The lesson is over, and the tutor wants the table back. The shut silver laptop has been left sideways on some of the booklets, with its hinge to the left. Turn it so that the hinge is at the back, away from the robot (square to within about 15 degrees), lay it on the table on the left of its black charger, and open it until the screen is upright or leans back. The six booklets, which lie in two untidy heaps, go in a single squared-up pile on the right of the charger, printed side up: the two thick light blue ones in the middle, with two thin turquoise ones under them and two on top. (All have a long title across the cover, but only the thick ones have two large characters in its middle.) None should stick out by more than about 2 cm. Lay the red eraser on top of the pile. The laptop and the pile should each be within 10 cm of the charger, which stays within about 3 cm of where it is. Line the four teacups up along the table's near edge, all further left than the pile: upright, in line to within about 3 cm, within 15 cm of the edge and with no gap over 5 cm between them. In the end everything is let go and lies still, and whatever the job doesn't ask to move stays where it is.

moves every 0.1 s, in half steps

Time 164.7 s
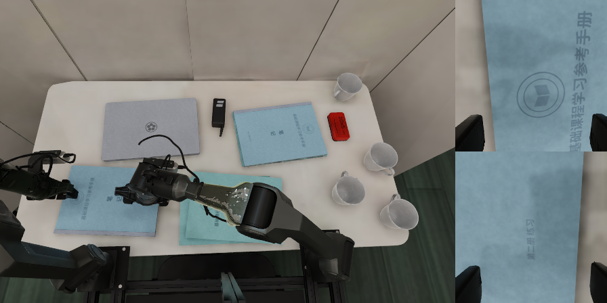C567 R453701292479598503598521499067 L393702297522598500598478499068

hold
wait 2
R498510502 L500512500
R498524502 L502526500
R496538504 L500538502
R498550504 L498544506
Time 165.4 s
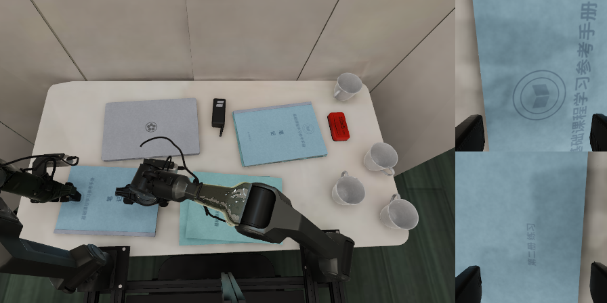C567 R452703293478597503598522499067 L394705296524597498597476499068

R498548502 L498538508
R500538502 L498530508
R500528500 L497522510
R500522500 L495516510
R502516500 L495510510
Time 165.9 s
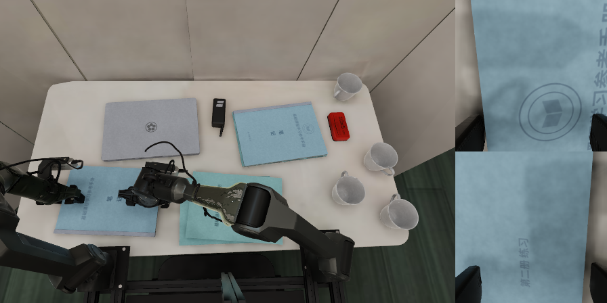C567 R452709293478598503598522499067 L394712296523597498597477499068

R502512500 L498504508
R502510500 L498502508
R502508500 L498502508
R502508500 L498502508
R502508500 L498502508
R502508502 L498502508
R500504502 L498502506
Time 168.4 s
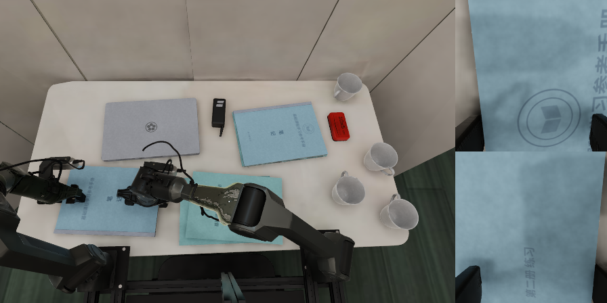C567 R451711294479598503598521499067 L394712297522598500598478499068

R480496497502500508500 L520502495496500494500
R478494497501500510500 L522500493496502494500
R476492497501500510500 L524500491496502492500
R476492499501500510500 L522500493496502492500
R476492499501500510500 L520500495496502494500
R476492499501500510500 L520500495496502494500
R476492499501500510500 L520500495496502494500
R476490499503500510500 L520500495496502494500
R476492499503500510500 L520500495496502494500
R478492499503500510500 L520500495496502494500
R478492499501500510500 L520500495496502494500
R478492499501500510500 L520500495496502494500
R480492499501498510500 L520500495496502494500
R480492499503498510500 L520500495496502494500
R480492499503500510500 L520500495496502494500
R480492499501500510500 L520500495496502494500
R480492499501498510500 L520500495496502494500
R480492499503498510500 L520500495496502494500
R480492499503500510500 L520500495496502494500
R480492499501500510500 L520500495496502494500
R478474499501498510500 L522486493496502492500
R478454499503498510500 L522474493496502492500
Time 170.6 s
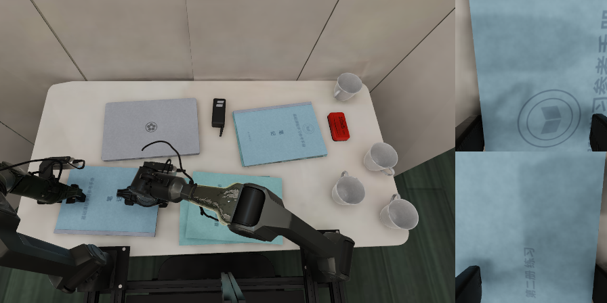C567 R450711294479598502598521499067 L394712297521598500598479499068

R478444499503500510500 L524464493494502492500
R478434497501500510500 L529456490495502490500
R482428495501498510500 L531450488493502488500
R484424495501498510500 L531448486491502487500
R484422495501498510500 L531448486491502487500
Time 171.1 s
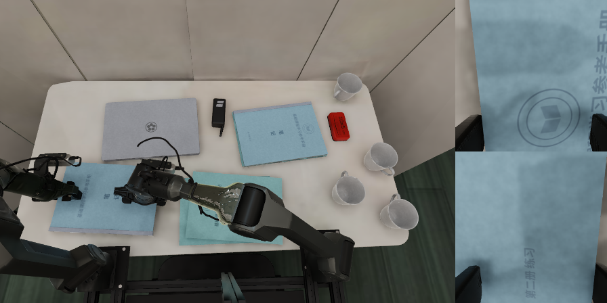C567 R450707294479598503598521499067 L393706298520598501598480498068

R484420495501498510500 L531450486491502487500
R484432495501498510500 L529464486493502488500
R484446493501498510500 L529476486493502488500
R484454493501498510500 L529482486491502487500
R484454493501498510500 L529484486491502487500
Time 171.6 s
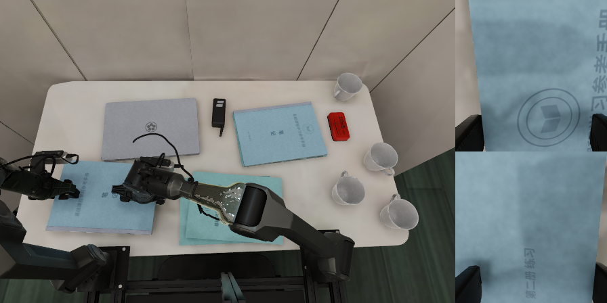C567 R450703294480598502598520499067 L394702298520598501598480498068

R484454493501498510500 L529484486493502488500
R482454493503498512500 L527486487493500490500
R480454495503498512500 L525490489495500490500
R480460495503498512500 L521496489494500492500
R480464495503498512500 L521498489494500492500
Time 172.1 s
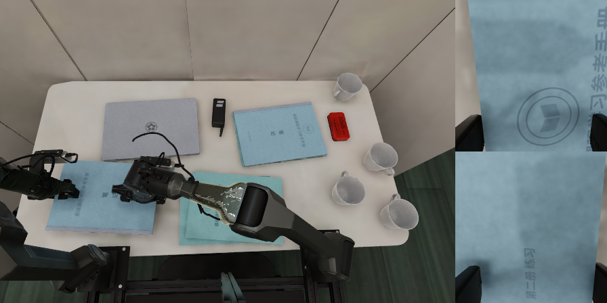C567 R450702294481598502598519499067 L394700298521598500598479498068

R480466495503498512500 L521498489494500492500
R480466495503498512500 L521498489494500492500
R478466495503498512500 L521498489494500492500
R478468495503498512500 L521498489494500492500
R478468495503498512500 L521498489494502492500
R478468495503498512500 L521498489494500492500
R478468495503498512500 L521498489494500492500
R478468495503498512500 L521500489494500492500
R478468495503498512500 L521500489494502492500
R478468495503498512500 L521498489494500492500
R478468495503498512500 L521498489494500492500
R478466495503498512500 L525498489495502490500
R478464495503498512500 L527498489493502490500
R486460495503498514500 L535496488493502490500
R494458498503498514500 L545492488493502490500
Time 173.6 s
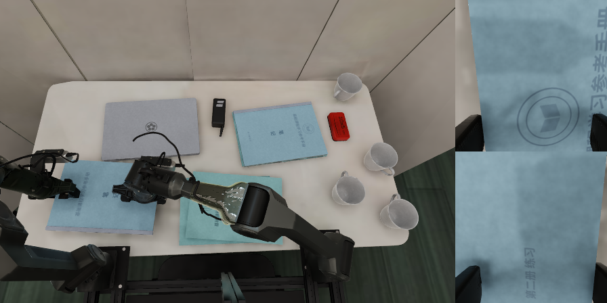C567 R451701294481598502598519499067 L395700298521598500598479497068

R506454500503498514500 L557488491495500490500
R518452505503498514500 L567486492494500492500
R532454508503498514500 L577486492494498492500
R538454510503498514500 L584484494493498490500
R543458514503496514500 L590486495493496490500
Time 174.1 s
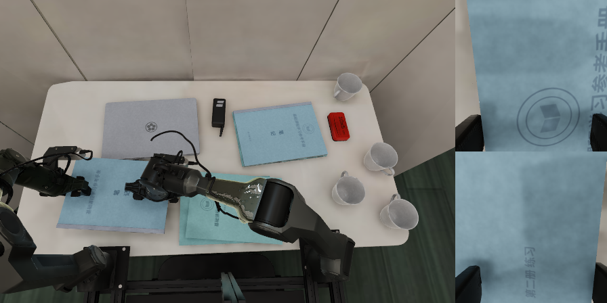C567 R461697295480598502598520498067 L405696299520598499598480496068

R545462516503496514500 L592488497495494490500
R551468521505494514500 L596492499495494490500
R553472523505494512500 L596496503496494492500
R555474525505494514500 L598498507498494492500
R555476527505494514500 L598498511500492492500
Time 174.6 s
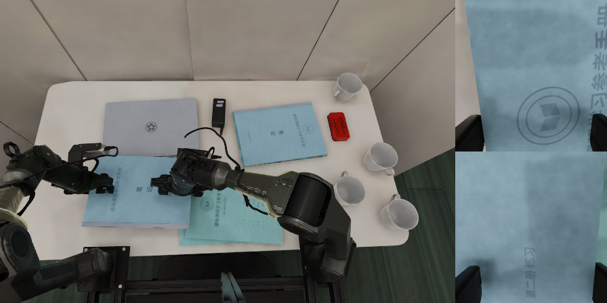C567 R478695298481598502598519501067 L422695300522598498598478499068

R555476527505496514500 L597498515500492492500
R555478529505496514500 L595496519502492494500
R555478527505496514500 L595494521504492494500
R555480527505496514500 L595492525504492494500
R557480527503496512500 L597492529506490494500
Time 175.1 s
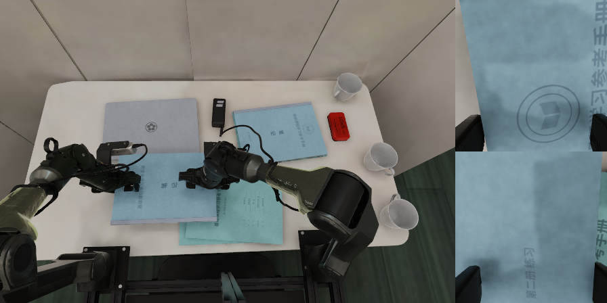C567 R494695303480598501598520504067 L438695302522597496597478501068

R559482525503496512500 L596490535508490492500
R561484525503496510500 L598488543510490493500
R563486521503496510500 L601486551514490493500
R565490519502496508500 L603482558517488491500
R567492516500496506500 L605480564519488491500
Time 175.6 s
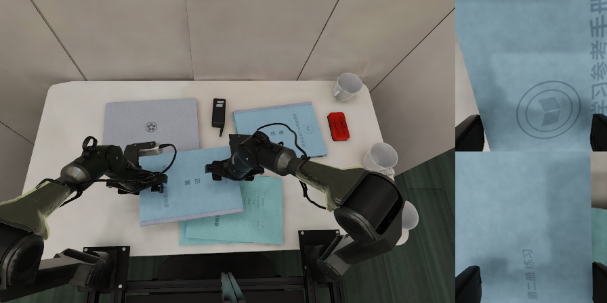C567 R511694309478598502597522508067 L455696301522597493597478504068

R569494512 L607478566519488489500
R574496510498496504500 L609476568521488489500
R576498506496496502500 L610476570523488487500
R578500502494496502500 L614474572523488487500
R578504498492496502500 L614472572523490485500
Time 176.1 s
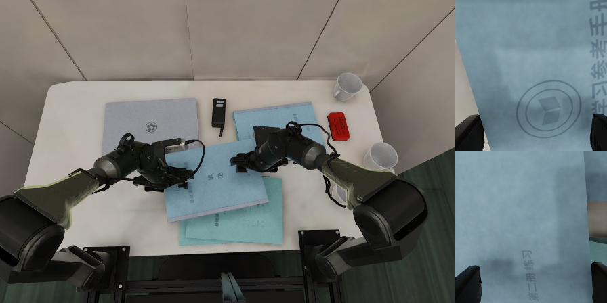C567 R528693316477597504597523510067 L473696304523597493597478509068

R580506494490494499500 L616470572523490485500
R581506488488494499500 L616470572525492485500
R581506484486494499500 L616468574525490485500
R581508478482492499500 L616468572525492483500
R582510472480492499500 L616468570525492483500
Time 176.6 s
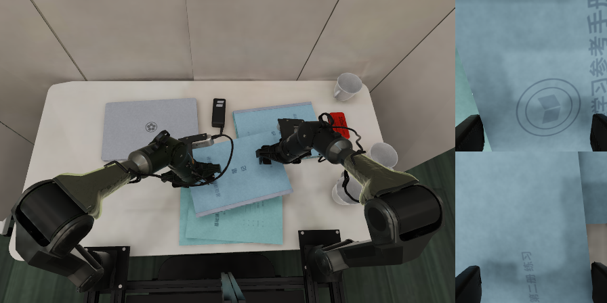C567 R547693323477597507597522513067 L493695308524597495597477512068

R580510470478492501500 L617468568523492483500
R578510470478492501500 L615466568523492483500
R573510476478490503500 L612466570521492483500
R569512480478490505500 L610466570521492483500
R563514485476490505500 L604468574519492483500
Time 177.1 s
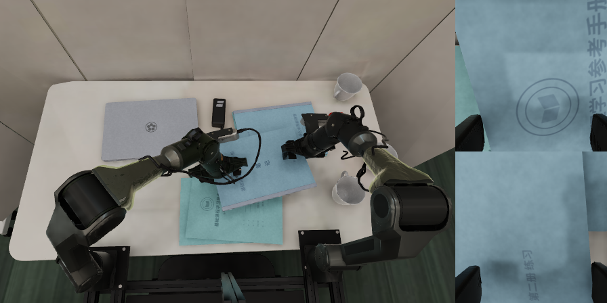C567 R564693328478597507596521516067 L510695313526597498596475514068

R555514489476492505500 L600468577519494481500
R546516494476492507500 L592470585519494481500
R540518498476492507500 L585470589519496481500
R532518502476492507500 L577470594519496481500
R522518505476494507500 L569470598519496481500
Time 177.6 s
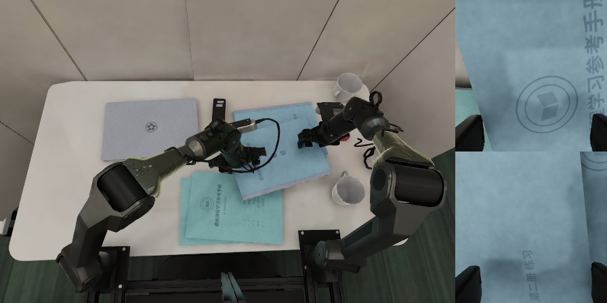C567 R578694340478597506596520518067 L524696322528596498595473516068

R512520507476494507500 L556470605521496481500
R503520510476494507500 L546470611521494481500
R496520508476494509500 L540468610521496481500
R492520506476494509500 L534468608519498481500
R490520499474494509500 L533466602519498481500
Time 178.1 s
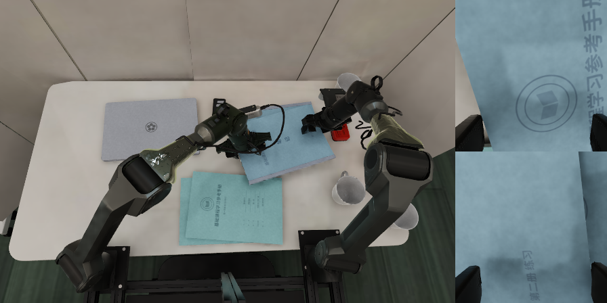C567 R582696353479597507596520519067 L529699335530595498594471517068

R488520497474494507500 L531466596519498481500
R486518491474496507500 L531464588519498479500
R487518487476496507500 L532464584519498481500
R485518483476496507500 L528466580519498481500
R485520479476496507500 L526466573519496481500
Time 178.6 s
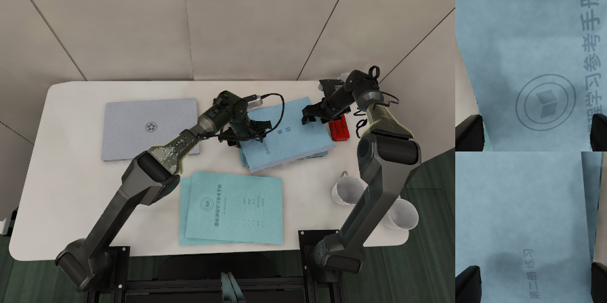C567 R584698362479598506596519520067 L530700344532595498594469516068

R484522471476498509500 L523470563519496483500
R482526463476498509500 L523472557519496483500
R482522457476498507500 L521470549519496483500
R478520453476496507500 L520466541517498485500
R476514453476496509500 L520460537517498485500
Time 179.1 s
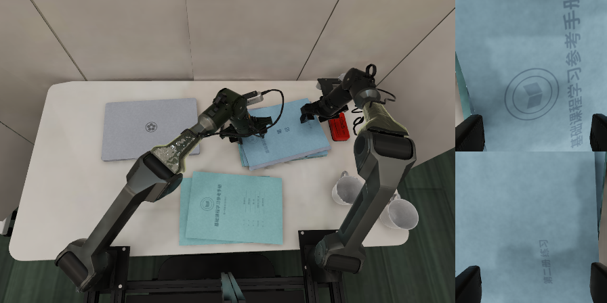C567 R583700365478598505596520520067 L533701348536593500592465516068

R486514455478498507500 L512468537517498489500
R494516456478498505500 L504482532514496493500
R494518454478498505500 L502484534514496493500
R496516460482500505500 L500486530512496495500
R500512470486500503500 L499490522508498498500
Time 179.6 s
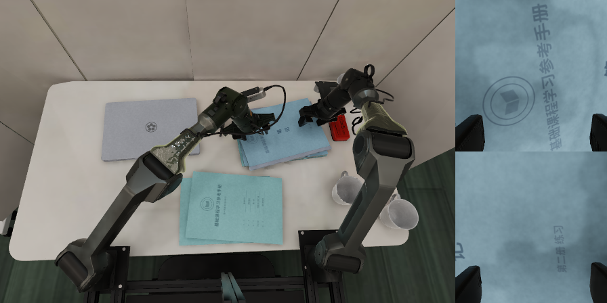C567 R581701361476597498595524520067 L535698351540592505591460514068

R499508482492500502500 L497494512
R501504490 L496498508
R500502496 L494508502
L494508500
L494508500
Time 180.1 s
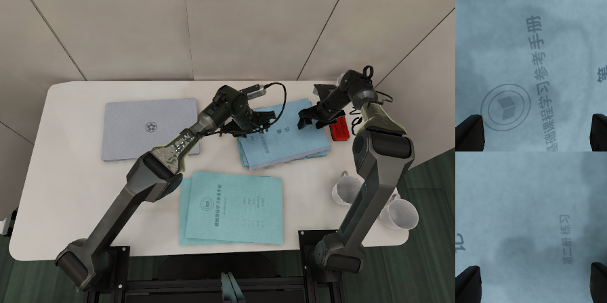C567 R581701359476597495595525519067 L535697352539592507591460514068

L498506498
L498502500
hold
hold
hold
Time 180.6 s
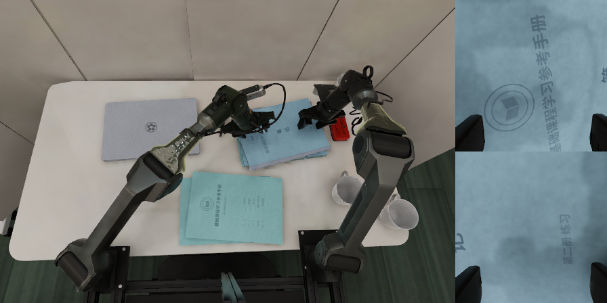C567 R581701359476597495595525519067 L534698352539592506591460514068

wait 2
R506498506502496500500 L498502498498492502500
R509496513502492500500 L494506494496482506500
R517496523508486498500 L487508489496478508500
R522496529512480497500 L481506489498476506500
R529500526510484497500 L486500491502486502500
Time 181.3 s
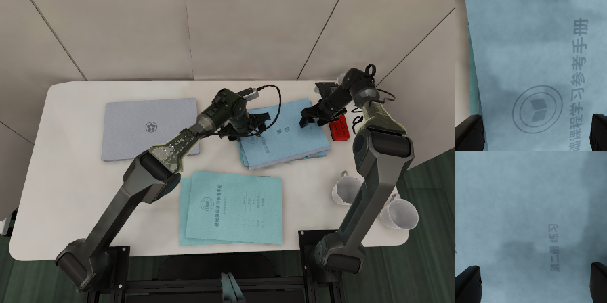C567 R583701361476597497594524525067 L530701351532594507591467526068

R535504524508490496500 L492496494504492498500
R525508515504494498500 L498498496
R515512511 L504500498
R506514508 L508504500
R504516508500496500500 L508508500
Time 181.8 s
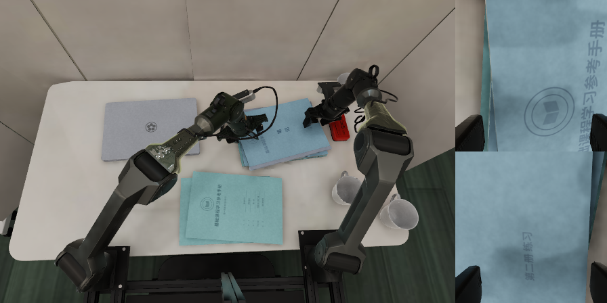C567 R586704363476597497593524527067 L528702351532594509590467529068

R503514510 L508510498
R503514510500496498500 L508514498
R503510510 L508510496
R503508510 L508510496
R504502508 L508508494
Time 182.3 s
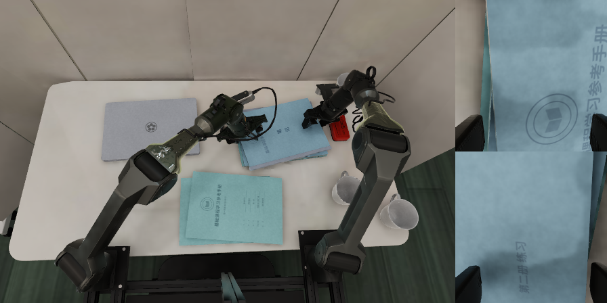C567 R587707363476597495593525527067 L528704351533594510589466529068

R502500508 L508506494
R502498508 L508506494
R502498508 L506506494
R502498508 L506504494
R502498508 L504502496
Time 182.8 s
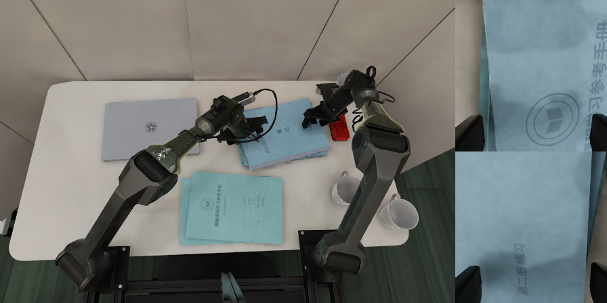C567 R587707364476597496593524528067 L529705351533594510590466528068

R502500504 L504500498
hold
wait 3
R498502500 L504500500
R494502500 L506502502
R492502498498500502500 L510500503
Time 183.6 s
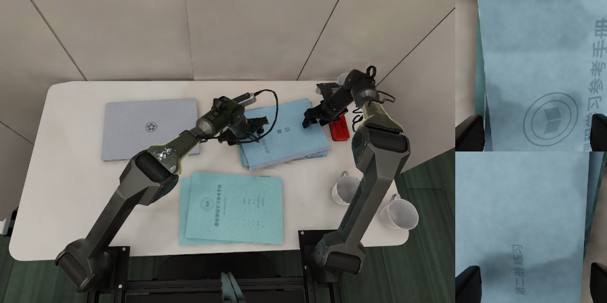C567 R587706364476597496593524528067 L530706351533594510590465528068

R490502495 L510498505
R484502495 L512494503
R480500495498498502500 L516494503500500498500
R478500493 L518492503502500496500
R478500491 L522488501504500494500
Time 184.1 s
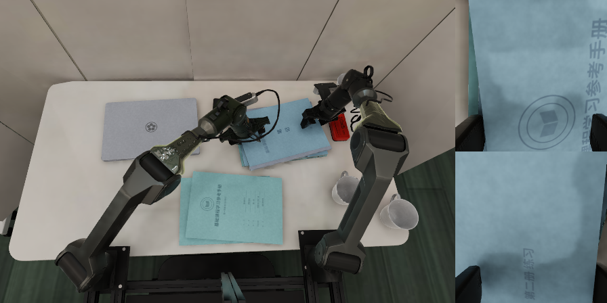C567 R586707364476597495592524530067 L531706351533594509590466527068

R482500491 L522488503504500492500
R482498491496502504500 L522486503504502492500
R482496491496504504500 L520486505504504492500
R485496489494506504500 L518486509504508492500
R483496485494510504500 L515486513504510492500
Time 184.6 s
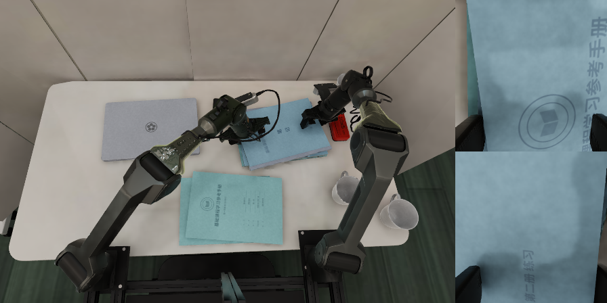C567 R585707364477597496593524529067 L531706351533594508590466526068

R483494481494512504500 L513486515504512492500
R483494479494514504500 L511486519506512492500
R483494477494514506500 L511486521506512492500
R481494475494514506500 L509486523506510492500
R479494475494512506500 L507486522507510490500
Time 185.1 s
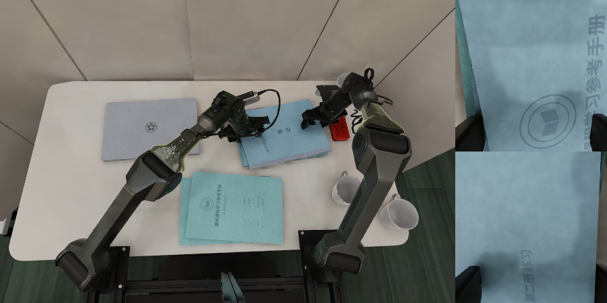C567 R586707363477597498595522522067 L531706352534594504592465518068

R479494477494510506500 L507486520506508492500
R477494479494508506500 L509486519508506492500
R477494481494506506500 L509488519508502494500
R477494483494504506500 L509488517506500494500
R477494485494504508500 L509486515506500492500
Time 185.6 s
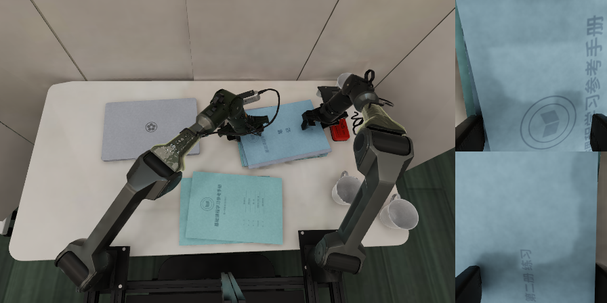C567 R586707362478597499596522519067 L531706352535594503592465515068

R477494485494504508500 L509488515506500492500
R477494485494502506500 L509488515506500494500
R479494489494500506500 L509488513506498494500
R480494491496500506500 L512488509506500494500
R482494495 L514490505504500496500
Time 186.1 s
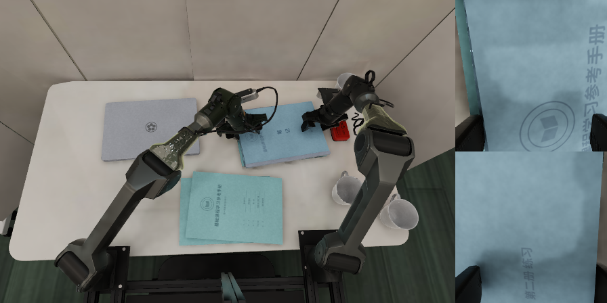C567 R586707360477597497596523516067 L530706354536593504592464516068

R484496499 L514490501
R484496499 L514490499
R484496501 L514490497
R484496501 L514490497
R484496501 L514490497
R486496501 L514490497
R484496501 L514490497
R484496501 L512492497
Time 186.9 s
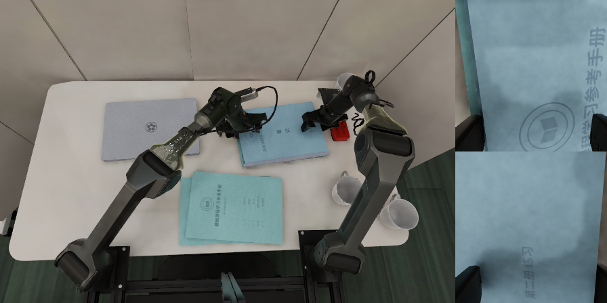C567 R586707360477597496596524516067 L529706355536593505592464516068

R486496501 L512492495
R486496501 L512492495
R492496504 L504496496
R500496504502500500500 L498498498500500500500
R508494506 L490496497
R516492509 L482494495
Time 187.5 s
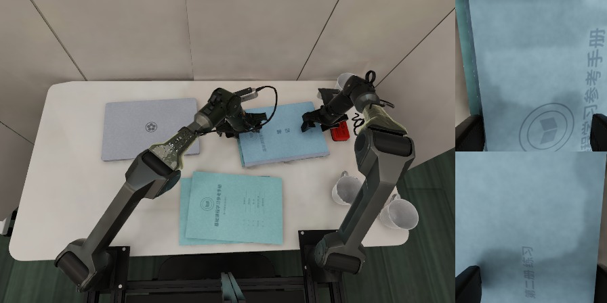C567 R586707359476597496596524516067 L529706355536593506592463515068

R520484509 L476486493
R523478513 L474478493496500498500
R525466513506500498500 L470464492494500498500
R529458516510500497500 L470452494496500496500
R529450516512502495500 L472444499496500496500
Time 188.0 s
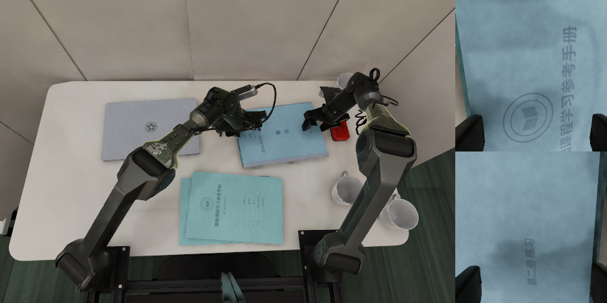C567 R585704358473596494595527515067 L530701355541591508590459514068

R529446514514502493500 L468450496494500498500
R521462477511504491500 L448482465489502509500
R515482439507506488500 L433504434487506517500
R503494398505510488500 L419516400487508525500
R496498382509512486500 L414518377489512527500
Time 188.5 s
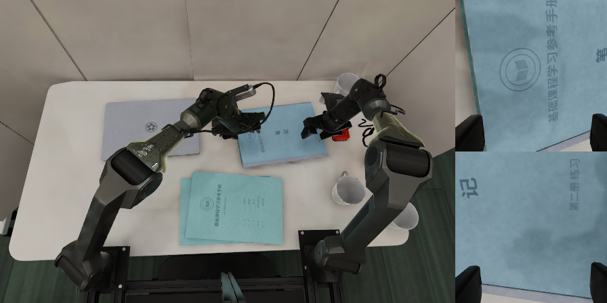C567 R580695343473596494595528512067 L526691345543590508589457511068

R491500375511514485500 L409520363490514530500
R485500375513514485500 L399524362492516532500
R474506380513514485500 L393532372492514532500
R464512386511514487500 L386540378490512532500
R450520393511514487500 L380550383490512530500
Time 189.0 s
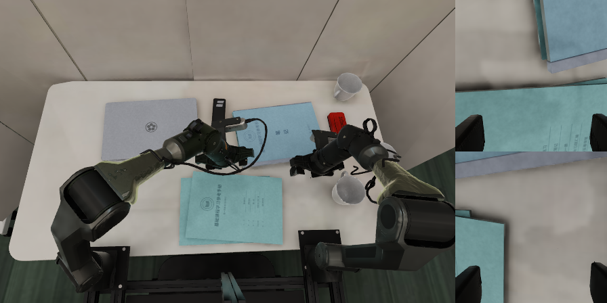C567 R569694314475597496597525505067 L515691321533594505594467503068

R439526401511516487500 L376554385490512530500
R433530410511516487500 L376556389490512530500
R428530420513516487500 L378556389490512530500
R447524451513514491500 L395548412491510528500
R463516478514512493500 L411540433491506524500
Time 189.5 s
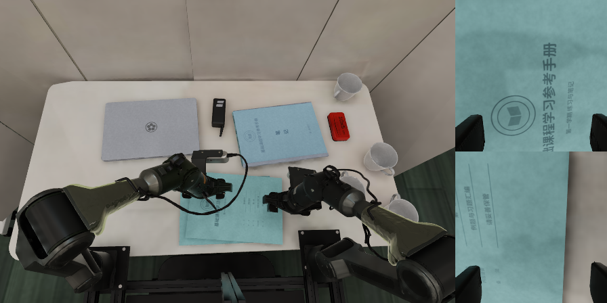C567 R551699287482598495598518495067 L499697300524597502597476495068

R483508509516504497500 L432528460491502520500
R497504526516502497500 L445522475491500518500
R504500534516498499500 L451520483491498516500
R506500536514498499500 L453520483489498515500
R506500536514498499500 L451520483489498517500
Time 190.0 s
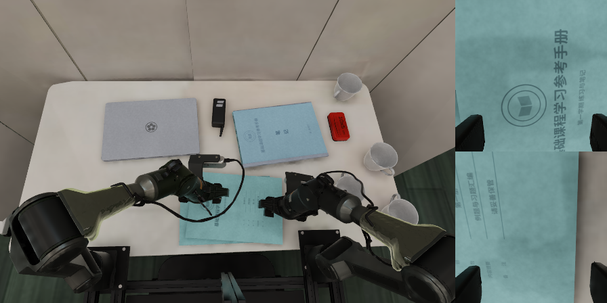C567 R549700284483599497598516492067 L496698297523597503597478493068

R506500536514498499500 L451520483489500517500
R504500530512498499500 L457518484489500515500
R503500520508498498500 L469512486491500512500
R501500512 L482506493494500506500
R500500506 L492502498
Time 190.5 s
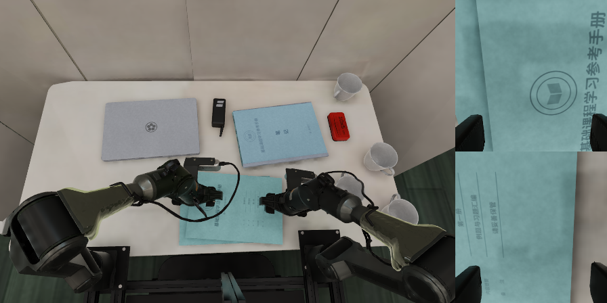C567 R550701288484599503599516495067 L491700295516599498599484494068

R498500504
hold
hold
hold
hold
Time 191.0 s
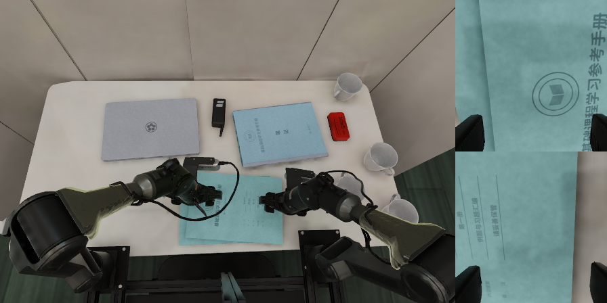C567 R549701288484599503599516495067 L491700295516599498599484494068

hold
R498512500 L500512498
R498526502 L500526498
R498540502 L500540498
R498548496 L504548500
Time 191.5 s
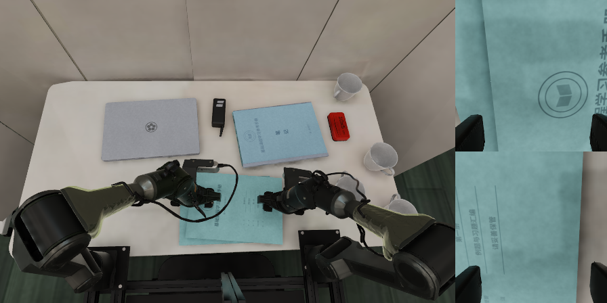C567 R549705290484599504599516495067 L490704294515599497599484494068

R500542494 L506544502
R500534492 L508536502
R500526492 L508528502
R503522490 L506524502
R503514490 L504518502
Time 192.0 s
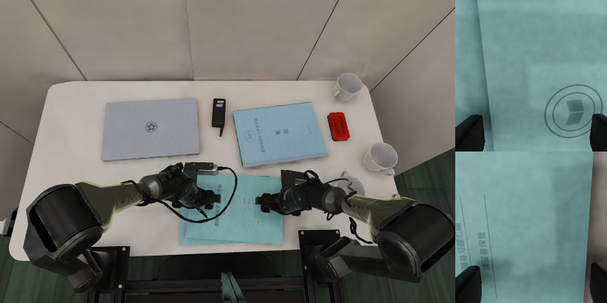C567 R548710290484599504599516495067 L490709295516599498599484494068

R503508490 L504512502
R503504488 L504508500
R505504488 L504508500
R505504488 L504506500
R505504488 L504506500
R503504490 L504506500
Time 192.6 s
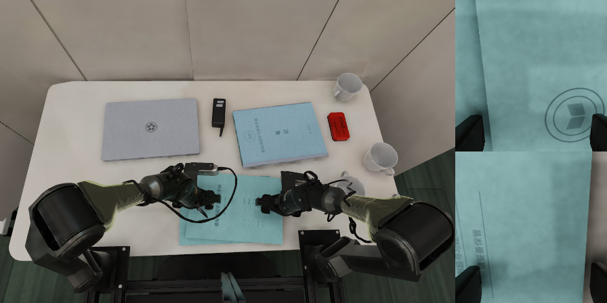C567 R549711289484599503599516495067 L490710295516599498599484494068

R502502494 L502504500
hold
hold
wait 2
R496500500 L500502500
R492500500
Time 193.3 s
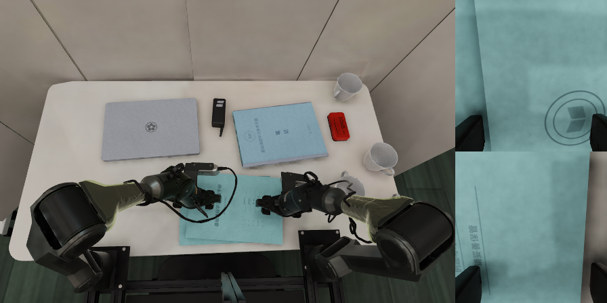C567 R549711289484599503599516495067 L490711295516599498599484494068

R488500501
R484500503
R484498505 L506500500
R483496511502502502500 L512500501502500500500
R485496515 L516498503504500498500
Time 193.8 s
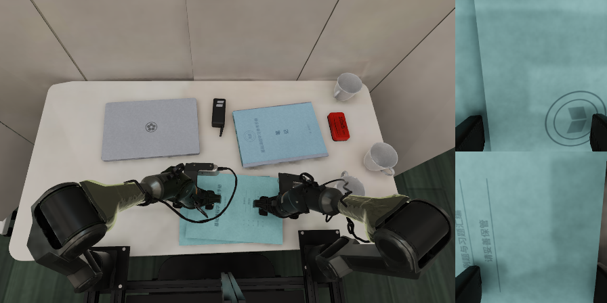C567 R547711288484599502599516494067 L490711295516599498599484494068

R485496517504500504500 L520496505
R485494519506500504500 L522496507504502496500
R483494519508500504500 L524494507504502494500
R485494519506500504500 L520494507504502494500
R485494519506500504500 L520494509504500494500
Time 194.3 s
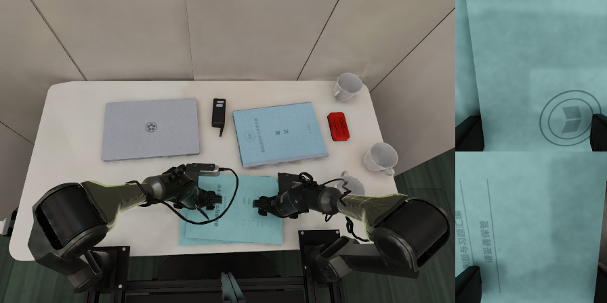C567 R547712288484599502599516495067 L491711295516599499599484494068

R485494519506500504500 L520496509504500494500
R485494519506502504500 L520494509504500494500
R485494519506502504500 L520494509504500494500
R485494519506502504500 L520496509504500494500
R485494519506502504500 L518496509504500496500
R485492517506502504500 L518496507504500496500
R487492517506502504500 L518496507504500496500
R487492517506500504500 L518496507504502496500
R487494517506500504500 L518496507504502494500
R487492517506502504500 L518496507504502494500
R487492517508502504500 L518496509504500496500
R487492517508502504500 L518496509504500496500
